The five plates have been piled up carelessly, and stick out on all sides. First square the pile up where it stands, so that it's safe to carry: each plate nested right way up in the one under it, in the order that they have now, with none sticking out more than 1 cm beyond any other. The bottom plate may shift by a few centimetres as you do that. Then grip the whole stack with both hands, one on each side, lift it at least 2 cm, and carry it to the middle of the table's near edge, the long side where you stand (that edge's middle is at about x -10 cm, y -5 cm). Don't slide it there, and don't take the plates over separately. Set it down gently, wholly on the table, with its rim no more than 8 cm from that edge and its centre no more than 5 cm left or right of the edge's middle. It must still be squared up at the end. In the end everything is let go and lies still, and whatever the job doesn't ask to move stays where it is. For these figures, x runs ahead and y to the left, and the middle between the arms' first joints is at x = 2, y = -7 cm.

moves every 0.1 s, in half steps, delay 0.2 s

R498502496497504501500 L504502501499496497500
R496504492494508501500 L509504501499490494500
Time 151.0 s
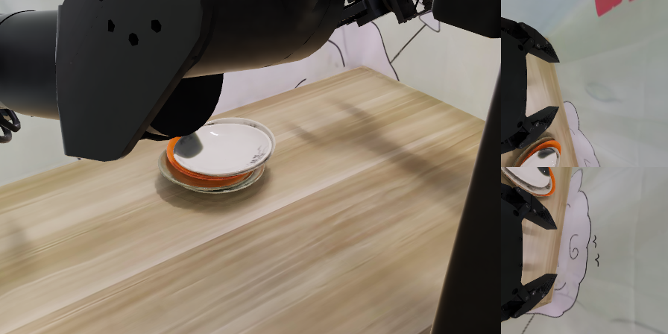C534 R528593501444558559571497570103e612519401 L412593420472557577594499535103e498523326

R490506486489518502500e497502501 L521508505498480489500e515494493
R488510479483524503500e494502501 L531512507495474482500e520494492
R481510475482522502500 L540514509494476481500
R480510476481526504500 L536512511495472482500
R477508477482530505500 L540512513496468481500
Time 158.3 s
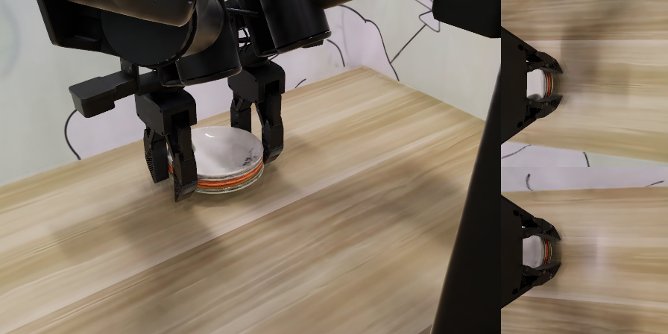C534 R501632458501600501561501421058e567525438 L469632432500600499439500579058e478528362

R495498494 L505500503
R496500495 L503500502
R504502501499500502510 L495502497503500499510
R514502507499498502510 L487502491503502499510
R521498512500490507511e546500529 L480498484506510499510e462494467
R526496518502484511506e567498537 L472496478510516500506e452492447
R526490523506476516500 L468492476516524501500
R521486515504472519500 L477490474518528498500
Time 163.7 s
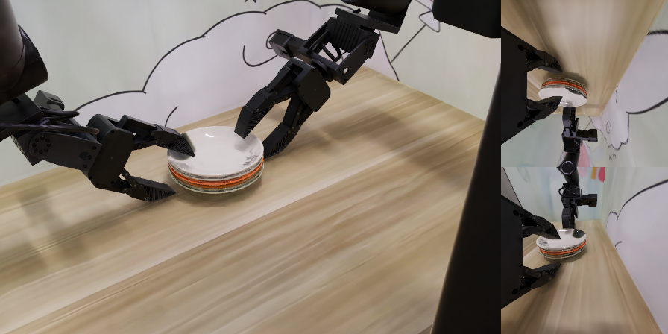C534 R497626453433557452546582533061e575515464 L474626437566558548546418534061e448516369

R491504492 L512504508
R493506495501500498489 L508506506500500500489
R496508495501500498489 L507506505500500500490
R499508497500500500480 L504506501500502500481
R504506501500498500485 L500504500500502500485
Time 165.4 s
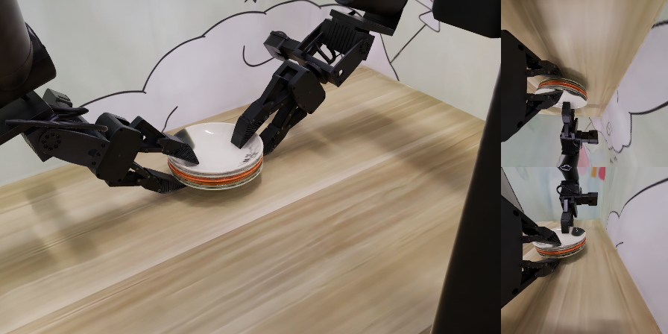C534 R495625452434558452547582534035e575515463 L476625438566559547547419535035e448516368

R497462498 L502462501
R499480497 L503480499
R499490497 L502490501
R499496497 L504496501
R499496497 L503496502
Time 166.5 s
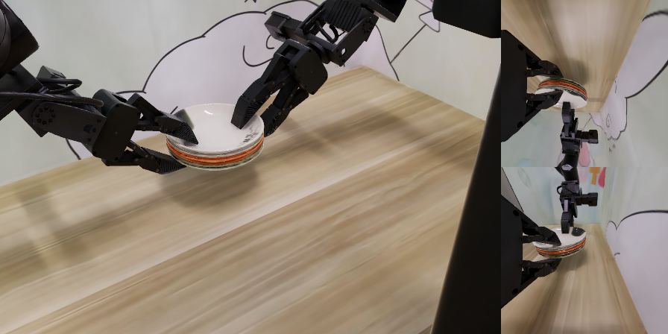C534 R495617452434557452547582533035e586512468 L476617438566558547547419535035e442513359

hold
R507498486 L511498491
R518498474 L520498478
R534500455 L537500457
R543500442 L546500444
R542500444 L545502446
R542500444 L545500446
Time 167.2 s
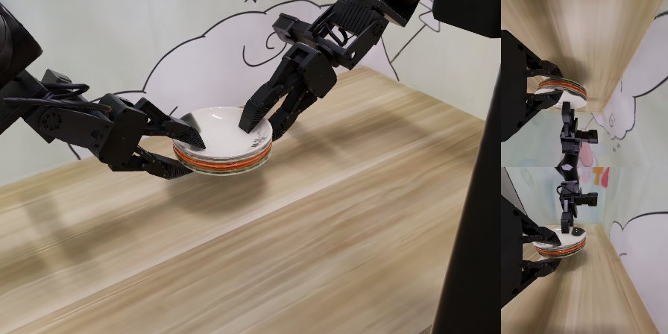C534 R499617447433557453546582534035e592512467 L480617432566558548547419534035e442512352

R543500442 L546500444
R546500437 L549500439
R547500435 L551500438
R548500434e548500470 L552500436e518496447
R548500434e546500469 L553500437e519496448
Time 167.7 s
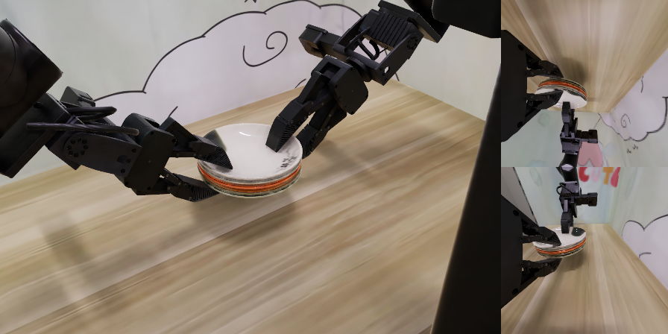C534 R510617433433557453546582534035e604512463 L490617419566558548547419534035e443511339

R548500434 L553500437
R547500435 L552500439
R547500435 L552500439
R550500432 L553500437
R550498432 L554500436
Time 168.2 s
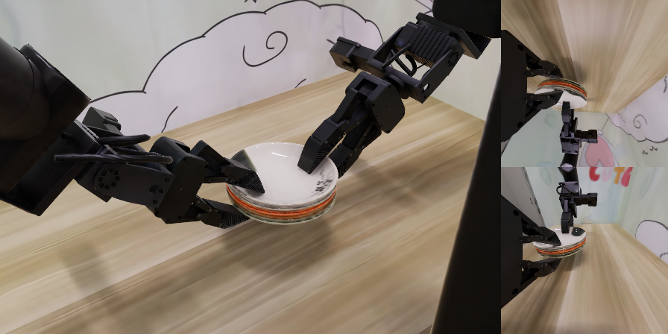C534 R521617419433557453546582534035e614511457 L501617405565558548547419534035e446509327

R548498434 L553500437
R548504434 L553504437
R548508431 L554510436
R547510433 L553510437
R540518442e513508463 L546518447e534508480
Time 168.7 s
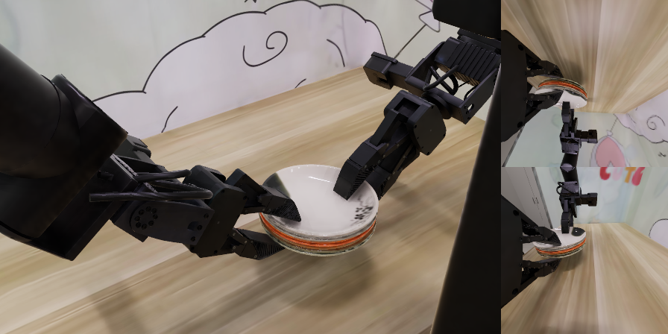C534 R532618405433557453546582534035e621510452 L512618391565558548547419534035e450507320

R531524456e505512465 L537524460e534514487
R523522467 L531522470
R518518474 L523518477
R510510482 L516512487
R507512486 L514512490
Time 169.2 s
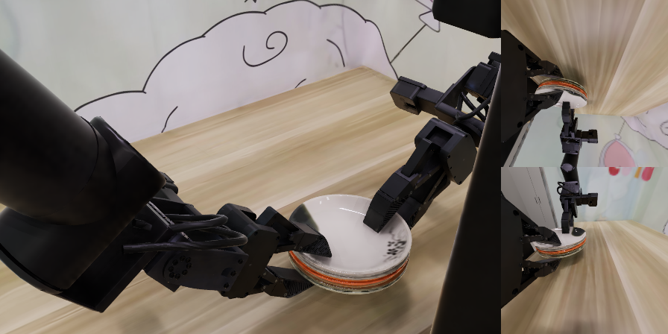C534 R540622395433557452546582533035e623511445 L520622380566558548547419534035e455509316

R505514489 L510514492
R505514489 L510516492
R504514491 L511514495
R504514491 L509514497
R503508492 L508510496
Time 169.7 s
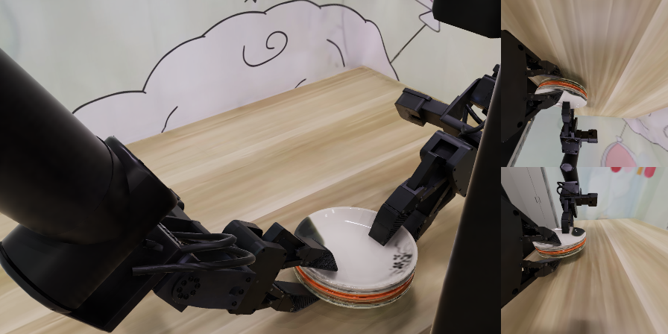C534 R542626393433557452547582533035e622513442 L522626378566558548547419535034e458511317

R502508494 L508508498
R501508496 L506508499
R501504496 L506506499
R501502496 L506504499
R501502496 L506504499
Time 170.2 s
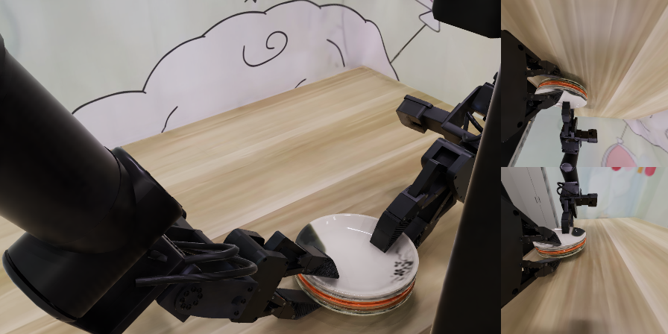C534 R542628392433557452546582533035e620514441 L522628378566558548546418535034e459512317

R501502496 L506502499
R501502496 L506502499
R501502496 L506502499
R501502496 L506502499
R501502496 L506502499
R499502494500498500505 L507502500502502501505
R499500494 L507500500
R499498494500498500514 L507498500500502500514
R499496494500500500509 L507496500500502500509
R509492501500500500521 L497492493500502500521
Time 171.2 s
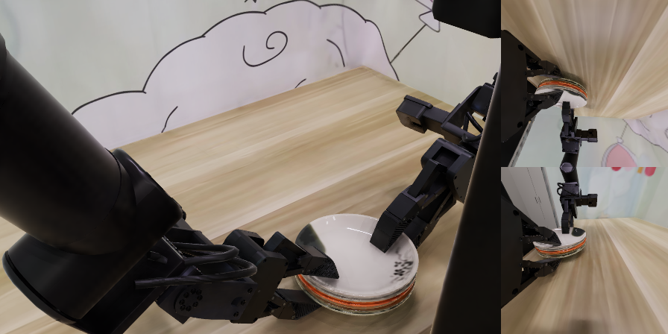C534 R542628392433557452546582533036e620514441 L522628378566558548546418534036e459512317

R520490509501498498516 L485492483499502502516
R536482522501498498521 L470482469499502502521
R547474530502500497514 L460474463499500502514
R557462537502500497510 L450464456498500503509
R560452537501498498505 L448454452
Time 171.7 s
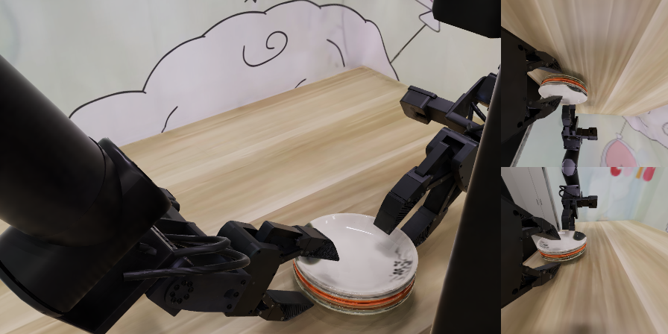C534 R544623394433556451545583532062e624511444 L520623377567556549545417533063e456509315

R550462533 L455462456
R539474525 L465474463
R523488513 L480488476
R514500507 L489500485
R508504503 L496504492
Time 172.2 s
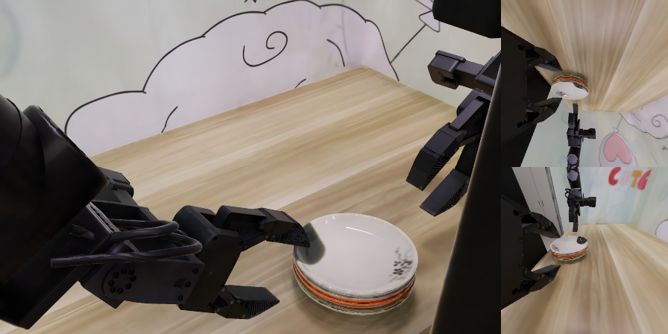C534 R554613401433556451545583533069e632501450 L511613370566557549545418534069e448498310

R510504502 L496506492
R508504503 L496506492
R506502502 L496506492
R504502501 L497504493
L498502496
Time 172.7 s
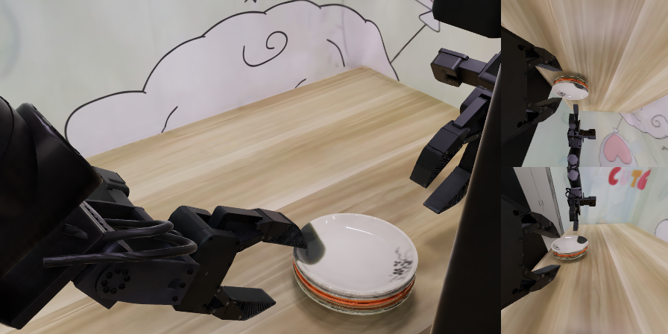C534 R555613401433556451546583533069e632500451 L510613369566557548546418534069e447497310

hold
hold
hold
hold
hold
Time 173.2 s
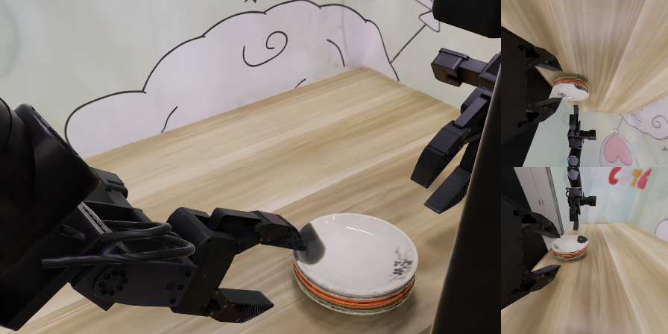C534 R555613401433557451546582533069e632500451 L510614368566558548546418534069e447497310

hold
hold
hold
hold
hold
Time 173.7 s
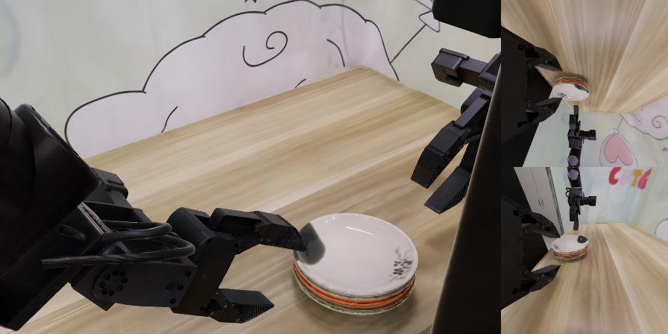C534 R555613401433557451546582533069e632500451 L510614368566558548546418534069e447497310

hold
hold
hold
hold
hold
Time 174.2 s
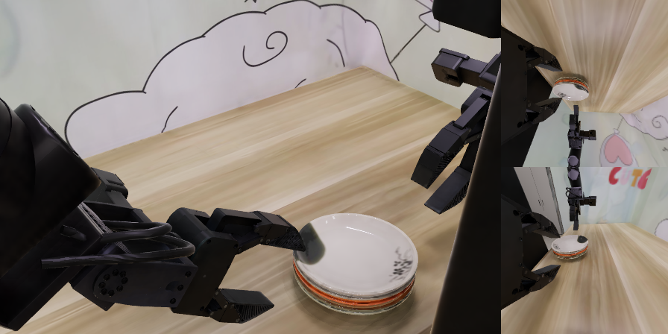C534 R555613401433557451546582533069e632500451 L510614368566558548546418534069e447497310

done
